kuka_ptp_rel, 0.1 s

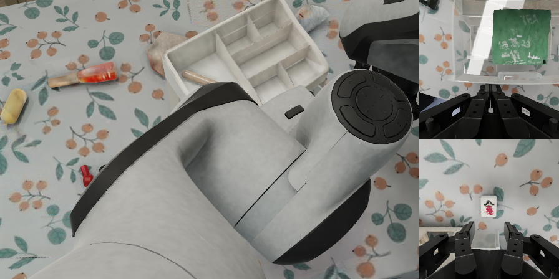R joints 36 10 -48 -144 30 141 -8, 431 -320 101, -5 20 -98, -96 -29 -1, 44. L joints -15 -1 -37 -141 8 141 -120, 306 -127 180, 10 3 -99, 28 -96 0, 1. Camera 118 39 876, 39 -11 -91, -26 -97 0

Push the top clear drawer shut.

R: PTP_REL {A1 -1.01, A2 1.64, A3 1.36, A4 0.33, A5 2.40, A6 0.55, A7 -1.84}
R: GRIP(44.1)
L: PTP_REL {A1 0.25, A2 1.15, A3 0.68, A4 0.15, A5 5.84, A6 1.01, A7 -3.92}
L: GRIP(0.0)
